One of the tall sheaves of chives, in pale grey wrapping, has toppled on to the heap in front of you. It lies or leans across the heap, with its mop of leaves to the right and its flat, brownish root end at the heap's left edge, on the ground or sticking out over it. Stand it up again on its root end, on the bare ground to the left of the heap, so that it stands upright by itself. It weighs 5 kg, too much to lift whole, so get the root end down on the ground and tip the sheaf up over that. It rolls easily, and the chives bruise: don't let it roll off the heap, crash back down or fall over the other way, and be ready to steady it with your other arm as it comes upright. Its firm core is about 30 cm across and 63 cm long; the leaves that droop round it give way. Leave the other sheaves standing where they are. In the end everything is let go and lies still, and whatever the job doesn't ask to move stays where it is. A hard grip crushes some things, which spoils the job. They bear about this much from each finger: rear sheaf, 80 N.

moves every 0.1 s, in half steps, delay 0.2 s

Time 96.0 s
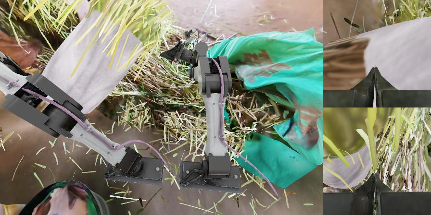C563 R492660410411491545519582555000 L363636359472570566576475559000

R464538505484484506500 L473470551512496506500
R466536505486486506500 L471464547512496508500
R466534505490486506500 L471464547512498508500
R464538501488486504500 L477468543512500506500
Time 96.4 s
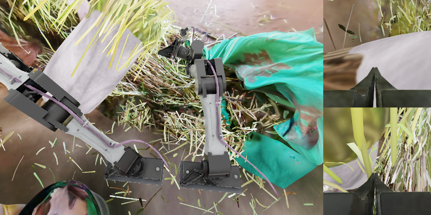C563 R489661413410489541514583553000 L361639366472570566575473561000

R466540499488488504500 L479470539512500506500
R470538497490488504500 L479466535512500508500
R472538497490488502500 L481464534512500508500
R472538495490490502500 L481464534510500508500
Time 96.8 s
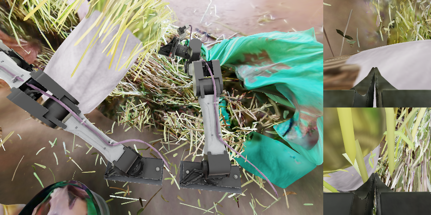C563 R487661415409488539511584553000 L360641370473570566574471561000

R472538495490490502500 L481464534510500508500
R472538493490490502500 L481464532512500508500
R474540491490490502500 L483464526512500508500
R476540489490492502500 L483460520512500508500
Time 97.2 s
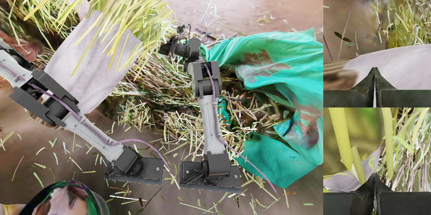C563 R486661417408487537510585553000 L359641373474570566574471561000

R478540489490492502500 L484458518512500510500
R478540489492492500500 L486458518510500510500
R478540489492492500500 L486460518510500510500
R482534490492494500500 L488464516510500508500
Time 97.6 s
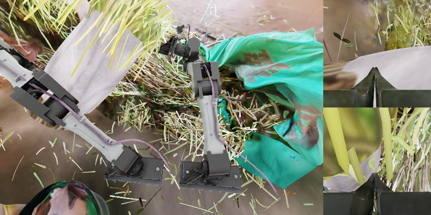C563 R485661417408487537509585552000 L358641374473570566574470561000

R488522494494496500500 L494480510506500506500
R498504498 L498490506
R502496502 L500496504
R502496502 L502496502
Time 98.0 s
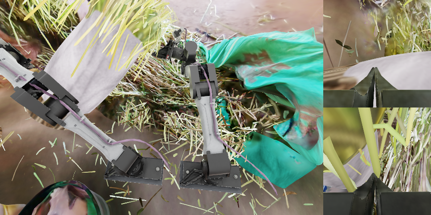C563 R482666415407489534507587548000 L357637375470567568575471560000

R502496502
R502498502
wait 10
L510510498
L520522497
L534536491
L540528489498500496500
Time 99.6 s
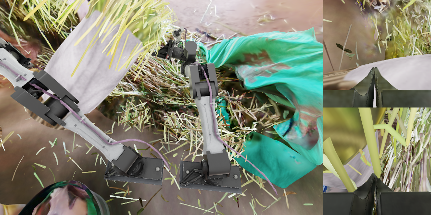C563 R482666415407489534507587549000 L357640376470565569575472560000

L528502491
L524496491500500498500
L520498491500500498500
L522504491
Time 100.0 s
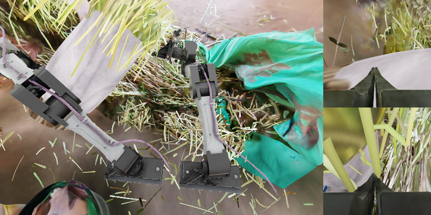C563 R482666415407489534507587549000 L361646376472567569575470559000

L520500493
L520498495498500496500
L520498495
L522502495496502494500
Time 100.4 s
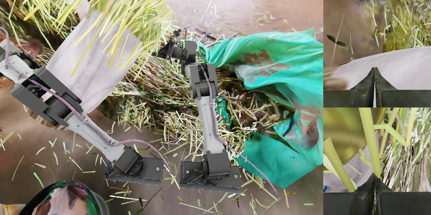C563 R482666415407489534507587549000 L362648376473567569575470559000

L524508495496502494500
L526512497496502492500
L528512497496502492500
L526512497496502492500
L526512497496502492500
L526512497496504492500
L526512497496504492500
L526512497496502492500
L526510497496502492500
L524510497496504492500
L524510497496504492500
L522508499498504492500
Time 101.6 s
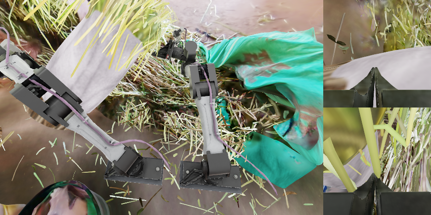C563 R482666415407488534507587549000 L362648376472568568575470560000

L522508499498504494500
L504488506498502496500
L488468516500502496500
L489446532502502500500
L487442552508502506500
L499448554508500508500
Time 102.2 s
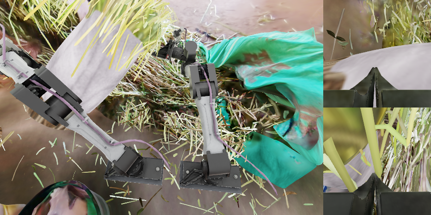C563 R482666415407488534507587549000 L364643377475570567574469560000

L509452550506498508500
L519462543504496508500
L523470539504494510500
L507480522504492508500
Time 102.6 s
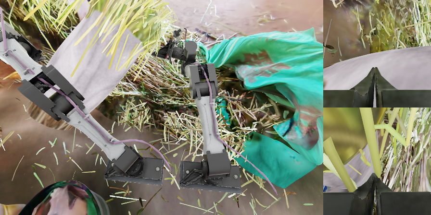C563 R482666415407488534507587549000 L370634386477567570577469555000

L506496500502490508500
L502498484504488510500
L503498476504488510500
L501494480502490508500
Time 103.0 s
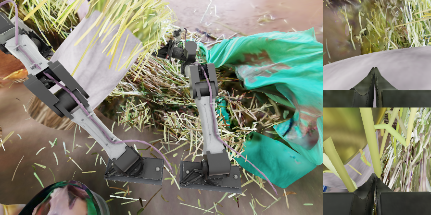C563 R482666415407488534507587549000 L376637390477566571577468555000

L500506482496494502500
L500516484494496498500
L500522486492496496500
L500526484490496496500
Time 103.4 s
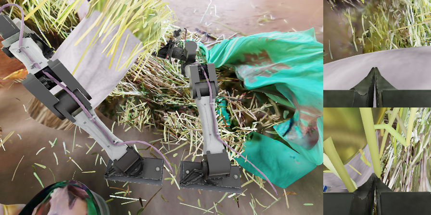C563 R482666415407488534507587549000 L376636389473564571577470556000

L500530484490496494500
L500536484490496494500
L502540482488498492500
L502544482488498492500
L502542482488498492500
L502542482488498492500
L502542482488498492500
L502542482488498492500
L502542482488498492500
L502542482488498492500
L502542482488498492500
L502542482488498492500
L522558483482500486500
L542572483477504479500
L549572473477504479500
L553572463479504477500
L563568450483506478500
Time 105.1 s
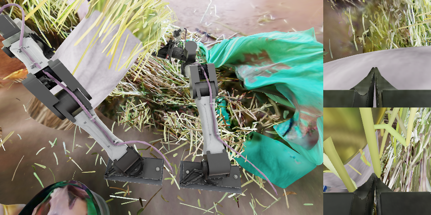C563 R482666415407488534507587549000 L376637389471565570576471558000

L572562438483506476500
L578554430483508476500
L582556424483508474500
L580568442483512470500
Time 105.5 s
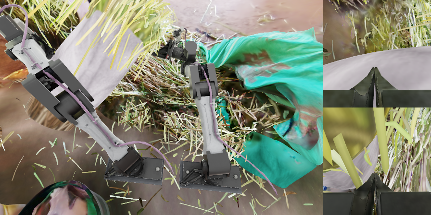C563 R482666415407488534507587549000 L377633385466562571576474560000

L575578454483514468500
L571586458483514468500
L569586454483512470500
L569586450481512467500
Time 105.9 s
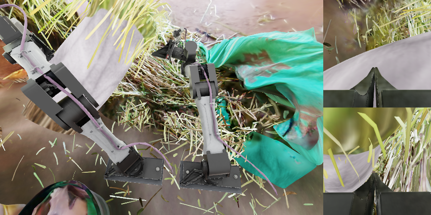C563 R482666415407488534507587549000 L381630380465559573576473559000

L567588452479512467500
L565594454479512465500
L563596452479510465500
L561598450479510465500
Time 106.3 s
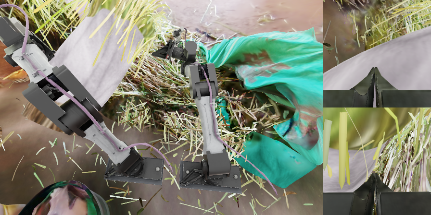C563 R482666415407488534507587549000 L384627378465557574577473558000

L559602450477510465500
L555606453477510465500
L551610459475510465500
L549610461475508465500
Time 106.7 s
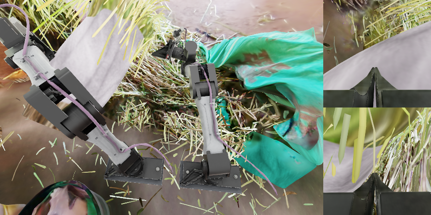C563 R482666415407488534507587549000 L385625376465555576578472557000

L547610461475508465500
L547610461473508465500
L547610461473508465500
L547608461475508465500
L547608461475508465500
L539594467477508469500
L531580475481506473500
L523566481485506478500
L514556484486504482500
L506542490488504486500
L498530496492502490500
L490518502494502494500
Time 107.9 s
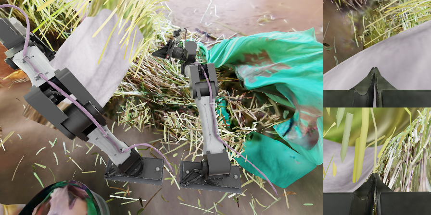C563 R482666415407488534507587549000 L385625376465555575578472557000

L482506508498500498500
L484464506
L488424502
L507402478502498506500
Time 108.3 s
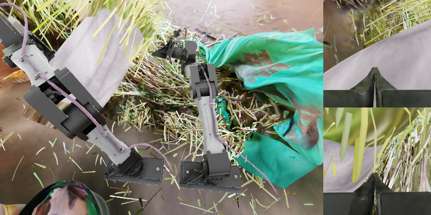C563 R482666415407488534507587549000 L385624375465558573577472558000

L513392460508492518500
L526414439503488520500
L528420429503484524500
L524442427499482524500
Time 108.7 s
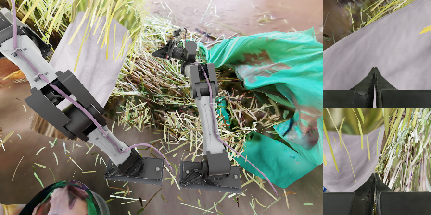C563 R482666415407488534507587549000 L391612371466559573577472558000

L522468425495482520500
L520482423493480520500
L520484425493480520500
L522484423495480522500
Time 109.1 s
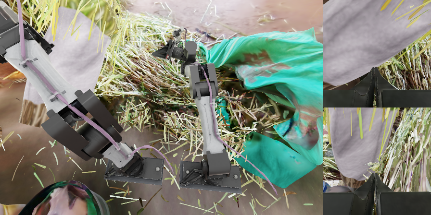C563 R482666415407488534507587549000 L400605359458556572576478561000

L522488421495480522500
L520492423495480522500
L520500425495480522500
L520508425495480522500
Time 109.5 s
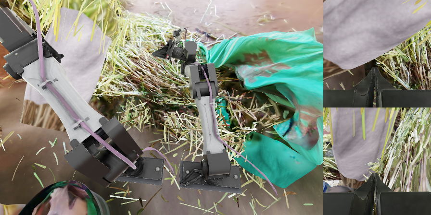C563 R482666415407488534507587549000 L409604348450553569573484566000

L518510426493480520500
L512516430495480522500
L510526432495478520500
L508532436493480520500
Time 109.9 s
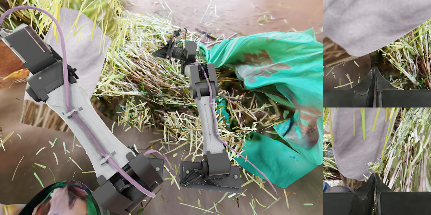C563 R482666415407488534507587549000 L417607337443550565571489570000

L495516454496482516500
L485516466496482514500
L481520471496484512500
L483526474496486512500
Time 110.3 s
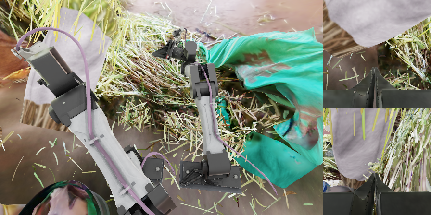C563 R482666415407488534507587549000 L422613329437547562568494573000

L483518478498488512500
L483510480498488512500
L482508484498490510500
L482506486498490510500
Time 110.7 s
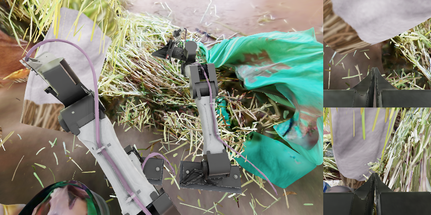C563 R482666415407488534507587549000 L422618326435547560566496575000

L482506486498490510500
L484504486498490510500
L482502486498490508500
L482498490498490508500
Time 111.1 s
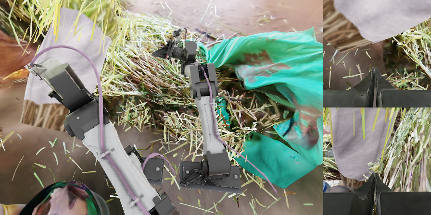C563 R482666415407488534507587549000 L423621324434546559566497575000

L480494491498492508500
L480492491498492508500
L480490493498492508500
L480490493498492508500
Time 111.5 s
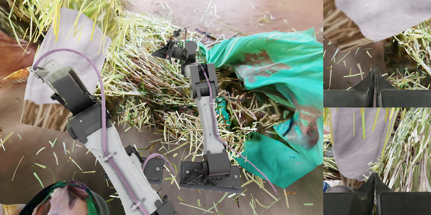C563 R482666415407488534507587549000 L423621324433545559565497576000

L478490493498492508500
L482494494498492506500
L488498496498494502500
L492498498
